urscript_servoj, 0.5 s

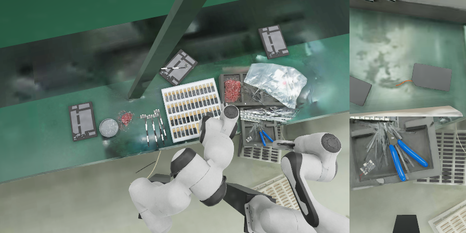R joints 0 -39 0 -158 -1 119 45, 328 -311 317, -1 -1 -100, 0 -100 1, 78. L joints -50 31 12 -121 -29 155 105, 464 -52 74, 1 -14 -99, -96 -27 3, 52. Camera 203 229 1365, 20 2 -98, 12 -99 1
servoj([-0.0008, -0.6770, -0.0069, -2.7610, -0.0191, 2.0779, 0.7865]) # right
rq_move(0) # right
servoj([-0.8788, 0.5415, 0.2096, -2.1168, -0.5061, 2.7015, 1.8334]) # left
rq_move(85) # left

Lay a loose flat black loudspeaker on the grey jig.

servoj([-0.9097, 0.5020, 0.1990, -2.1709, -0.4786, 2.7366, 1.8712]) # left
rq_move(83) # left
